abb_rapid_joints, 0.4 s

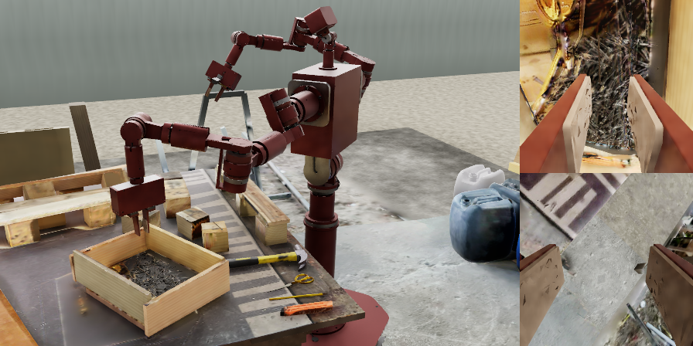R joints 18 83 -3 -53 108 68 -46, 570 -87 322, 32 42 -85, 94 -4 34, 46. L joints 27 0 -36 -68 -88 99 43, 201 854 162, -1 -2 -100, -36 -93 2, 19. Base. Camera -737 1910 830, 44 -83 -34, -88 -47 0
T_ROB_R: MoveAbsJ [17.6,82.8,-3.5,-52.8,108.1,68.0,-46.1], vmax, fine, tool0;
T_ROB_R: g_MoveTo 45.7;
T_ROB_L: MoveAbsJ [26.7,-0.4,-35.5,-67.8,-87.6,99.1,43.5], vmax, fine, tool0;
T_ROB_L: g_MoveTo 19.4;
Set_base [0.0,0.0,0.0];

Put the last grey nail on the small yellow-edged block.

T_ROB_R: g_MoveTo 44.9;
T_ROB_L: MoveAbsJ [28.4,0.7,-38.2,-65.7,-85.3,99.0,44.4], vmax, fine, tool0;
